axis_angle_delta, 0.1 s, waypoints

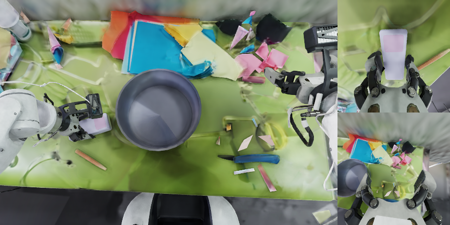R 455 -238 284, 82 14 -56, 15 -99 -1, 120. L 363 311 25, 11 -30 -95, -94 -33 0, 61. Camera 202 8 752, 28 5 -96, 4 -100 -4

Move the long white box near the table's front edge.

left position: -1.2 -0.5 2.2; rotation: 0.10 -0.05 0.99 0.6; gripper: 2.0
